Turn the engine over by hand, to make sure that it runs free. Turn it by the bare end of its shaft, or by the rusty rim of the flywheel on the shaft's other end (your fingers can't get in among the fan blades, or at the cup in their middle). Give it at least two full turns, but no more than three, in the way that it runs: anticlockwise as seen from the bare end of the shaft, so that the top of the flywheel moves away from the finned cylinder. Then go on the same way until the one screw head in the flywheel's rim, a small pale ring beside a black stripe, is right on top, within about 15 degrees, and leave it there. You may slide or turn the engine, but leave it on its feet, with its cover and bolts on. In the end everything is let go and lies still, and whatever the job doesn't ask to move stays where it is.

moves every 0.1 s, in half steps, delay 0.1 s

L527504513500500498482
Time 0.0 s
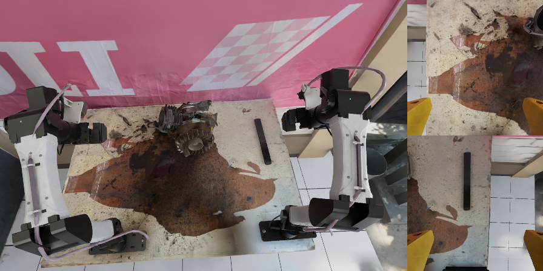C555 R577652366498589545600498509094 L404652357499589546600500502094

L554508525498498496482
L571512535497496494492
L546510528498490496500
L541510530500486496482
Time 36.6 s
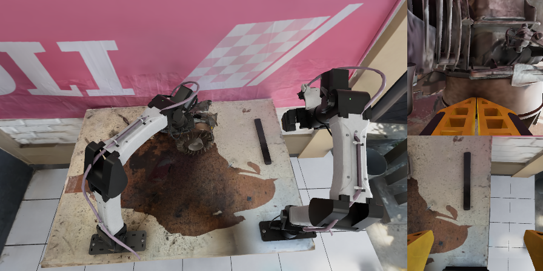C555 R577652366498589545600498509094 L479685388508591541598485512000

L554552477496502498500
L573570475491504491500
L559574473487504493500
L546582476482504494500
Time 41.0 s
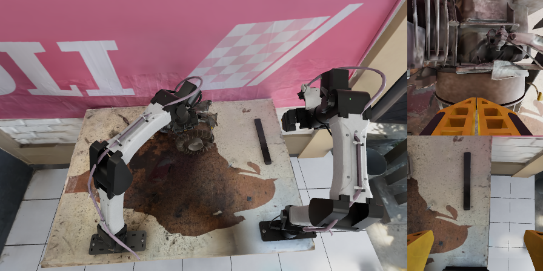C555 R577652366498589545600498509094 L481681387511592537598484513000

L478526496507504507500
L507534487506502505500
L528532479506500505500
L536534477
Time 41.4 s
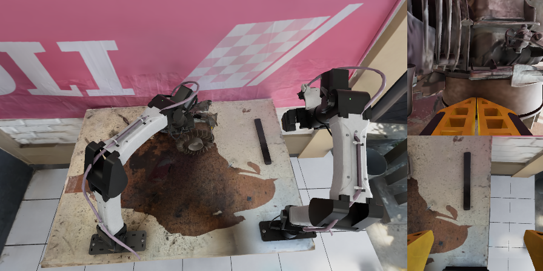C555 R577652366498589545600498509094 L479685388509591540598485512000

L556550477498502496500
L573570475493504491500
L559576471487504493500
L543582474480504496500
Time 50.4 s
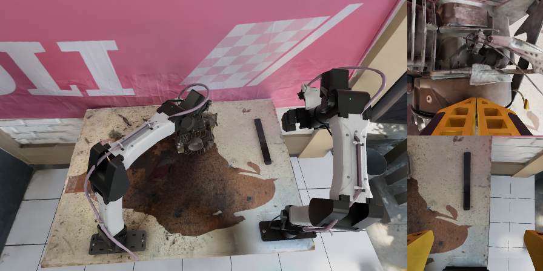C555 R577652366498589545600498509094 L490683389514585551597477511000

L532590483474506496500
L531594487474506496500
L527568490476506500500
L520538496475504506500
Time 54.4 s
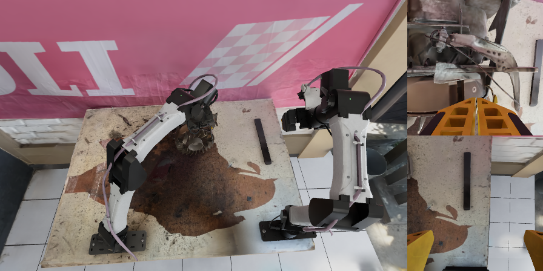C555 R577652366498589545600498509094 L498680390518590540596476512000

hold
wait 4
L472490497500500504500
L444480495499500508500
L420468494501500510500
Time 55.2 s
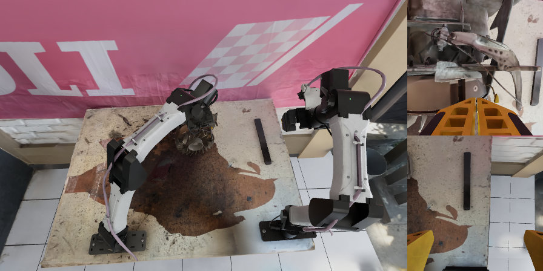C555 R577652366498589545600498509094 L497680389516591538597478512000

L426464495503502506500
L418472492505502507500
L413490484505502509500
L405506483503502512500
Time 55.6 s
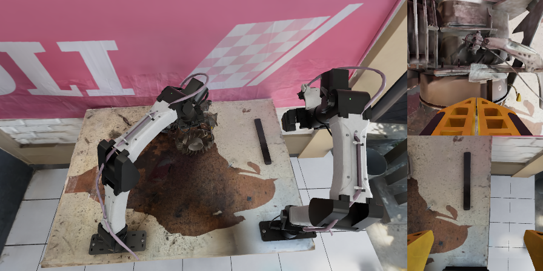C555 R577652366498589545600498509094 L486679389513592538598482512000

L427502489503502510500
L456514494505504507500
L478530494508504505500
L506538482504502504500
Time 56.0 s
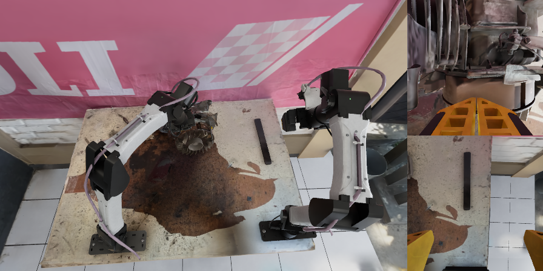C555 R577652366498589545600498509094 L480684388511592538598484512000

L529536475
L532536475
L555552475498500498500
L571570473493504491500
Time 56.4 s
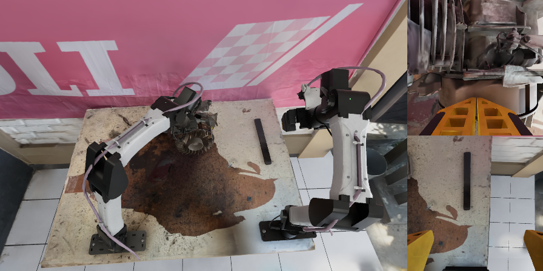C555 R577652366498589545600498509094 L483684389509589546598484512000

L557576471486504495500
L543582474480504496500
L530586477478504498500
L528590481476504496500
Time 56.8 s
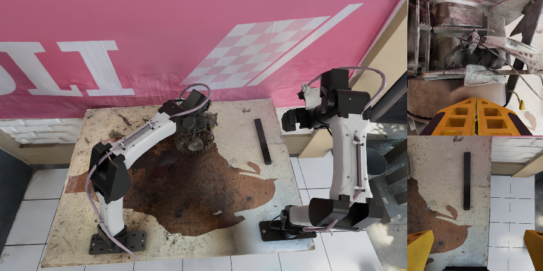C555 R577652366498589545600498509094 L491683390515585551596476511000

L530594485476506496500
L525566488476506500500
L515536491475504506500
L508496497479502508500
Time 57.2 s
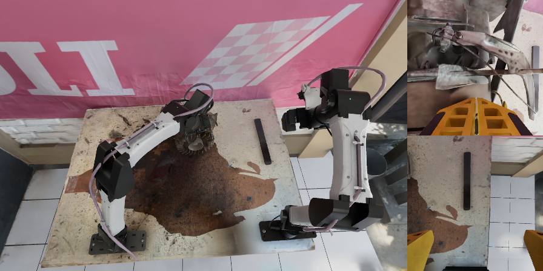C555 R577652366498589545600498509094 L497684391521586547595472510000

L510460501485502507500
L480450502495500506500
L453446506504500504500
L424454499503500508500
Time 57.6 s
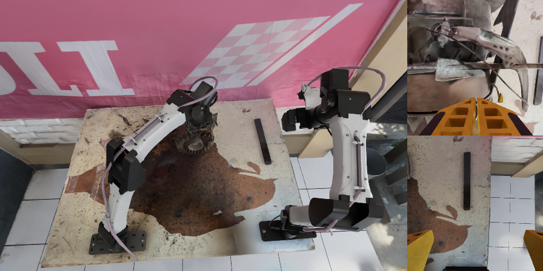C555 R577652366498589545600498509094 L497682389516591538597478512000

L432452502508500505500
L422460499510500505500
L415484486507502509500
L403506485505502513500
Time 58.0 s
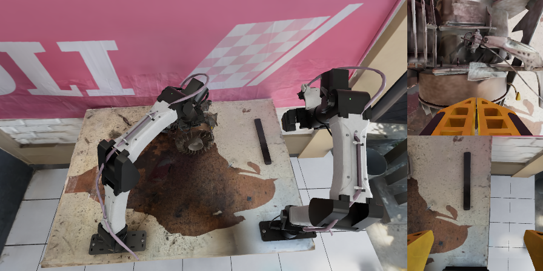C555 R577652366498589545600498509094 L486679388513592538597481512000

L423504491503502510500
L452514493505502509500
L478528496505502507500
L505538484503502506500
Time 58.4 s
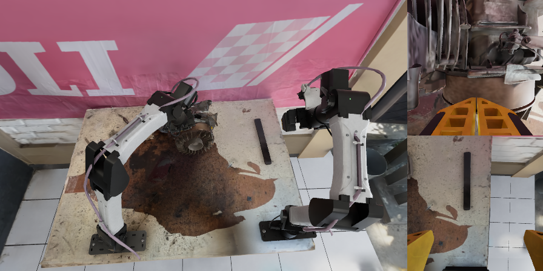C555 R577652366498589545600498509094 L479684388511592537598484512000

L528538479504500504500
L534536477
L555552475498500498500
L571570473493502491500
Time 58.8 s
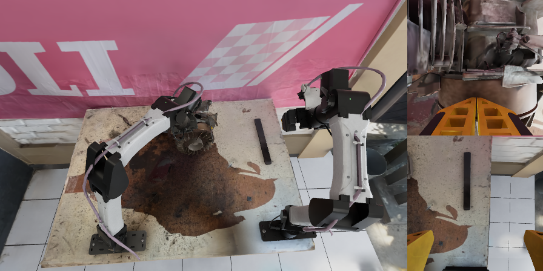C555 R577652366498589545600498509094 L482684389508589544598485512000

L555576471486504495500
L541582474482504496500
L530586477478504498500
L528590481476504496500
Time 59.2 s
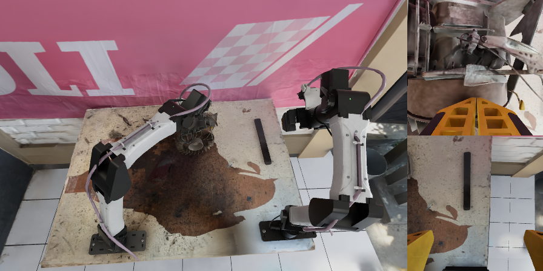C555 R577652366498589545600498509094 L491683390516585551596476511000

L528594485476506496500
L523566488476506500500
L515536493477504506500
L508496497479502510500
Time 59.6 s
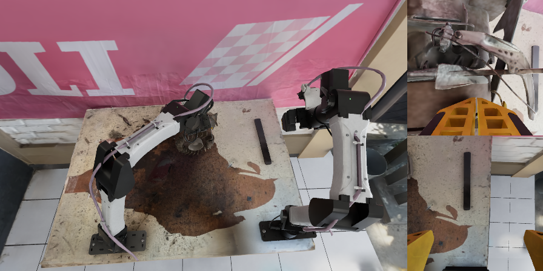C555 R577652366498589545600498509094 L497684391522585548595470510000

L508460501485500509500
L480452502495500506500
L453448506504500502500
L424454497503500506500
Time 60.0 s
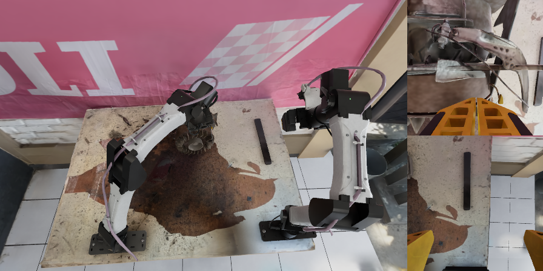C555 R577652366498589545600498509094 L496682389516591538597479512000

L430450497506500505500
L422464493507502507500
L415490486505502511500
L403510483503502512500
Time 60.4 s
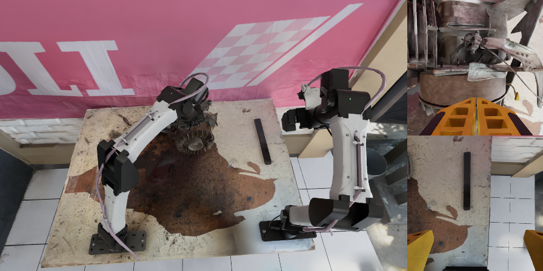C555 R577652366498589545600498509094 L486679388513592538598481512000

L425504491503502510500
L452512493505502509500
L478526496507504507500
L505538484506502505500
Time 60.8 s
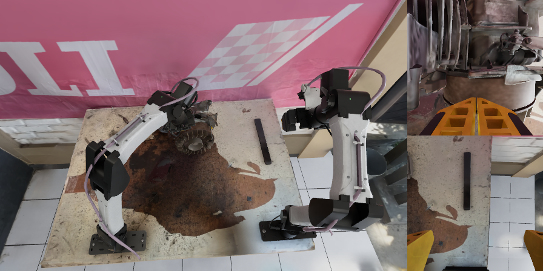C555 R577652366498589545600498509094 L479684388510592538598484512000

L526538476
L532536475
L555552473496502498500
L571570473491504491500
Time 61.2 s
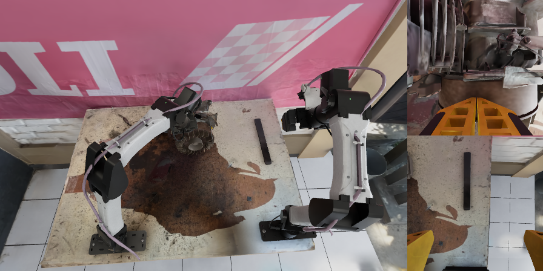C555 R577652366498589545600498509094 L482684389508589545598485512000

L559574469486504495500
L545582472480504496500
L534586477478504496500
L530590481476506496500
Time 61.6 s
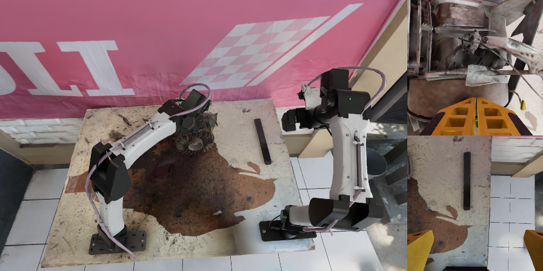C555 R577652366498589545600498509094 L490683390515585551597477511000

L530594485476506494500
L525566488476506500500
L515536491475504506500
L508496497479502510500
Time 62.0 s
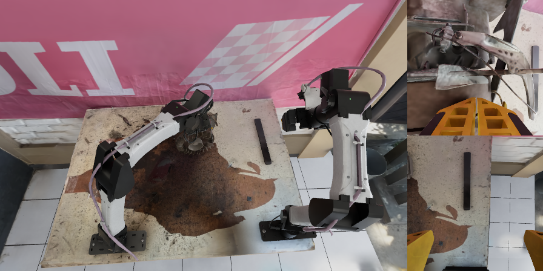C555 R577652366498589545600498509094 L497684391521586547595471510000

L508460501485500507500
L480452502495500506500
L455448506504500502500
L426454499503500508500
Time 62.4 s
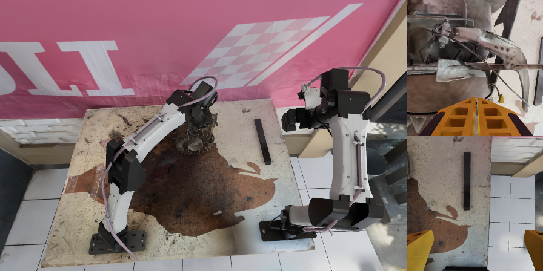C555 R577652366498589545600498509094 L497682389516591538597478512000

L432452500505500507500
L422462495508500505500
L415482488507502507500
L401502485505502513500
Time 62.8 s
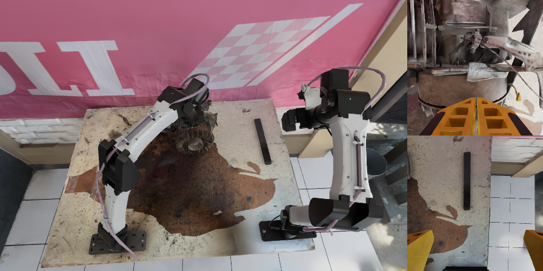C555 R577652366498589545600498509094 L488679389513592537597481512000

L425500489505502511500
L455514492505504509500
L478530494505502507500
L505540486503502506500
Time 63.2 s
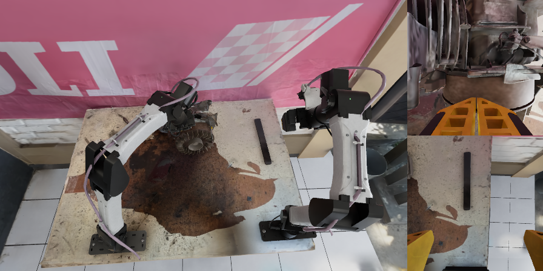C555 R577652366498589545600498509094 L479684388511592537598484512000

L528538479504500504500
L532536477
L553552475498500498500
L569570472493502493500
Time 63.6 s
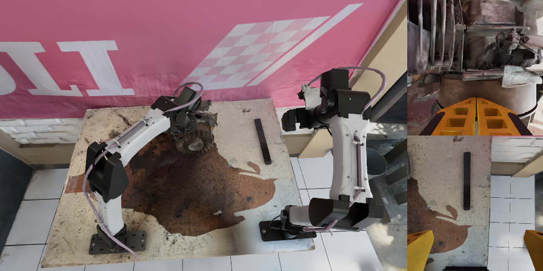C555 R577652366498589545600498509094 L483684389509589545598484512000

L557576471486504495500
L543582474480504496500
L530586477478504496500
L528590481476504496500
